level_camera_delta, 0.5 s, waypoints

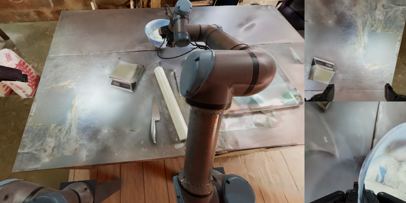R 125 641 761, -9 94 33, -26 -34 91, 5. L -403 336 235, -3 89 46, -100 1 -8, 87. Camera 756, 3 89 45, 100 -3 0

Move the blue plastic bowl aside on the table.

R429526589500500500495
